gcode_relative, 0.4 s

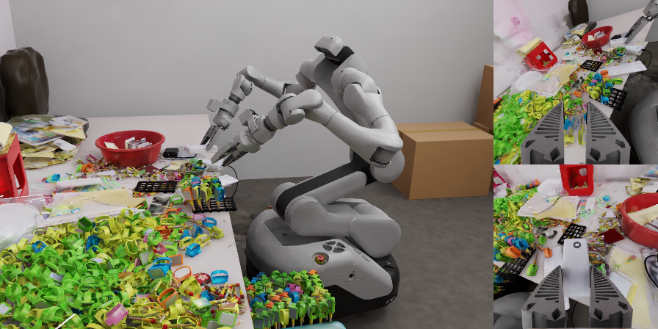R 432 -373 154, 61 16 -78, 11 -99 -12, 70. L 513 139 262, 55 -53 -65, -83 -41 -37, 54. Camera 972 1692 839, -32 -88 -34, -94 34 0

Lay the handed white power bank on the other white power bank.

T1 G91 G1 X-22.4 Y-42.9 Z-16.2 A-2.3 B3.1 C-16.4 S59.4
T2 G91 G1 X0.6 Y39.3 Z-9.3 A-1.8 B1.9 C6.5 S44.1
